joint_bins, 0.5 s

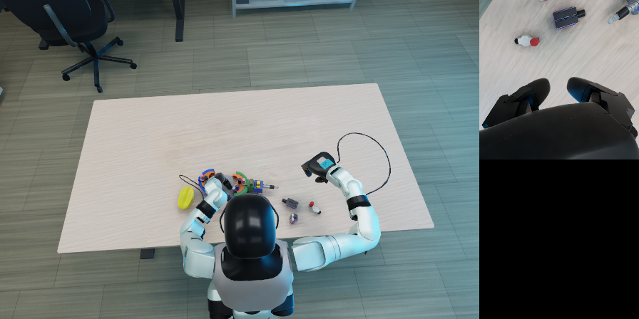R joints -31 -79 20 10 -20 -28 11, 299 -248 174, 0 1 -100, 70 71 0, 20, tips -11 68 125, -10 95 123, -47 42 56. L joints -48 24 -36 5 27 70 -34, 297 65 58, -32 -59 -74, 90 6 -44, 58, tips 14 48 128, 17 118 132, 46 40 54. Camera -112 27 1105, 47 -1 -88, -5 -100 -2

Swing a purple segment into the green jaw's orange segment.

128 128 128 128 128 128 128 67 128 128 128 128 128 128 128 128 128 137 130 123 107 133 143 127 163 128 128 128 128 128 128 128 128 128
